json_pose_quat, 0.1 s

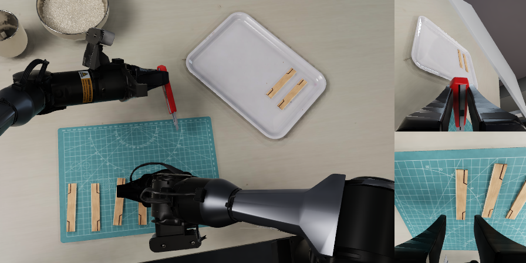R 164 -57 53, 23 -4 -97, 12 99 -1, 33. L 360 -68 109, 14 -95 -28, -57 -31 76, 17. Camera -2 -1 850, 31 -15 -94, -16 -98 10
{"right": {"position": [0.164, -0.057, 0.053], "rotation": [0.117, 0.057, 0.991, -0.013], "gripper": 0.033}, "left": {"position": [0.360, -0.068, 0.109], "rotation": [0.551, 0.775, -0.203, 0.234], "gripper": 0.017}}

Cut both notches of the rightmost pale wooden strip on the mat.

{"right": {"position": [0.163, -0.059, 0.051], "rotation": [0.116, 0.057, 0.992, -0.017], "gripper": 0.034}, "left": {"position": [0.360, -0.068, 0.108], "gripper": 0.000}}
